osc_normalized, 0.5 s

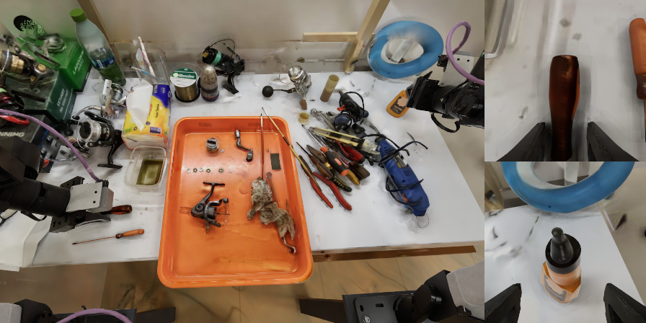R 478 -483 113, 78 -18 -60, -23 -97 0, 58. L 234 300 14, 3 -50 -87, -100 -8 1, 29. Camera 55 13 567, 47 -5 -88, -6 -100 3

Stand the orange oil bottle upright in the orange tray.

[0.105, -0.023, -0.057, 0.000, 0.000, 0.000, -0.32, 0.000, 0.000, 0.000, 0.000, 0.000, 0.000, 0.34]
